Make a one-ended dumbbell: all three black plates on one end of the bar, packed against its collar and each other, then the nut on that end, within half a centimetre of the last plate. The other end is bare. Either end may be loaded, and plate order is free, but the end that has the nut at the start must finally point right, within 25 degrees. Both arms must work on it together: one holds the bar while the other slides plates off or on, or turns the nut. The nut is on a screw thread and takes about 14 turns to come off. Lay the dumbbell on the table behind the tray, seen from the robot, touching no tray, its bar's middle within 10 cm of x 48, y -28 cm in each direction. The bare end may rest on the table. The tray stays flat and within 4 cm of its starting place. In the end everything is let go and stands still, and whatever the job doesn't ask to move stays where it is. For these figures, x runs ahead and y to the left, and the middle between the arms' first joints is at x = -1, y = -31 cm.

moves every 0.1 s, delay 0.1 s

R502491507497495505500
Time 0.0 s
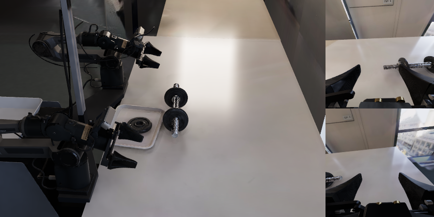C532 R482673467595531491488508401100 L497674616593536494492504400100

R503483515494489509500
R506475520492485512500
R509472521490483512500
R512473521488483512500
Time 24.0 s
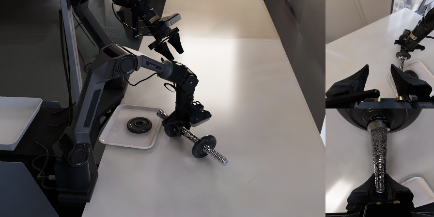C532 R517704528497599513419505442025 L515655579554576465438508422057

R519474505513506499490 L509504459504513509500
R521473507513507497490 L508505460503512508500
R525471509514508495490 L506508460503513508500
R529469511515509493490 L505510459504513508500
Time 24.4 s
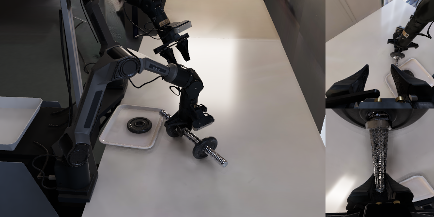C532 R518704528493598521416505447024 L519657567543582462428506431057

R530467512515509492490 L504511460504512508500
R528467511513507491490 L501508471502509506500
R526465509512505491490 L499507476501507505500
R524463508512503492490 L498507477501507505500
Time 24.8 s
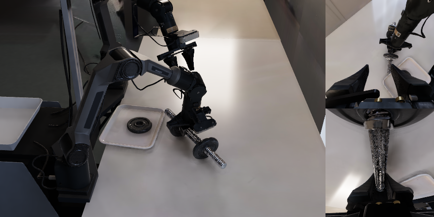C532 R521704529494596528412508453025 L520660557533586461421503439057

R523461508512502492490 L498507477501507505500
R523461507511502492490 L498506480501506504500
R522460507511502493490 L497505483501505503500
R521460508510502493490 L497504485501504503500
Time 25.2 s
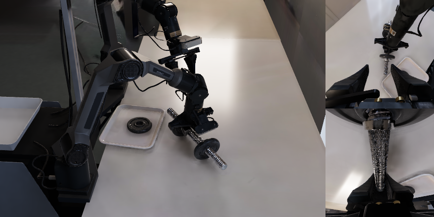C532 R522703529494595532411509456025 L521663552528588461417501444057

R520459508510501492490 L497504486501504503500
R519459509510501492490 L498503487500504503500
R519458509510501492490 L498503488500504503500
R519458509510501492490 L497503488500503502500
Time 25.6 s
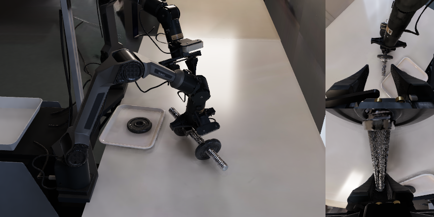C532 R523703528493594534410509457025 L521664549525589462416500446057

R518458509509501492490 L497502491500502502500
R518459509509501491490 L497501493
R518460510508501491490 L498500495
R518460509508501491490 L497499495
